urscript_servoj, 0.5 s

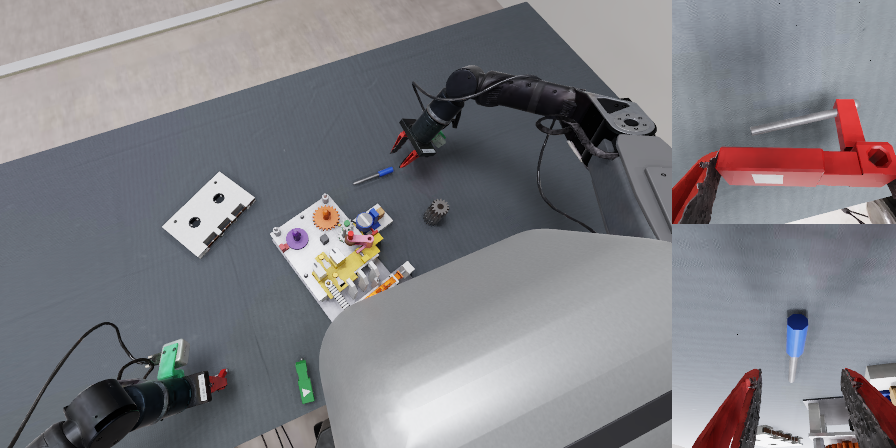R joints 26 141 -110 17 -63 115, 538 -262 61, 1 45 -89, -100 2 0, 40. L joints -11 99 -39 22 65 -55, 221 334 62, -2 -21 -98, -14 -97 21, 80. Camera 169 76 773, 34 -15 -93, -40 -91 0
servoj([0.4472, 2.4559, -1.9188, 0.2966, -1.0932, 1.9994]) # right
rq_move(152) # right
servoj([-0.1910, 1.7357, -0.6758, 0.3888, 1.1311, -0.9591]) # left
rq_move(49) # left

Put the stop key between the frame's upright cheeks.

rq_move(150) # right
servoj([0.0905, 1.7079, -0.6391, 1.3977, 0.9904, -1.4660]) # left
rq_move(153) # left
